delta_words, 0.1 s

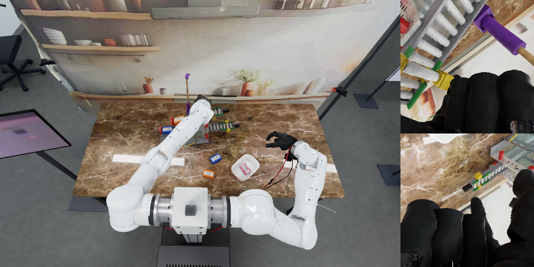R 367 996 549, -93 34 15, -31 -47 -83, 50, tips -7 -108 213, 5 -178 200, -24 -127 100, -12 -128 91, 9 -120 81. L 15 992 762, -3 100 2, -8 -3 100, 87, tips -72 83 200, -36 189 204, -28 125 101, -16 123 93, 2 118 87. Camera 1264, 0 85 53, 100 0 0

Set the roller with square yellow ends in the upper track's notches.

R right 0 close 1t500501500i500501500 L right 9 up 1 away 5 ccw 1 close 6r500500500l500500500
